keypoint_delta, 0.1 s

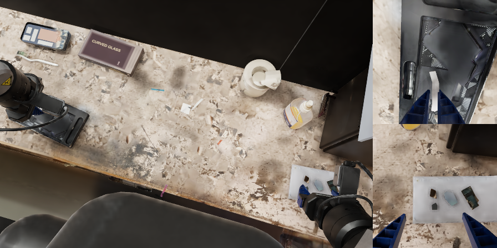R 318 803 34, 8 89 44, 98 0 -18, 69. L -405 869 266, 0 100 0, -26 0 -96, 9. Camera 905, 0 97 25, 100 0 0

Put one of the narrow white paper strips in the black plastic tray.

R500500500496500501505500499 L501509499501500508496500491
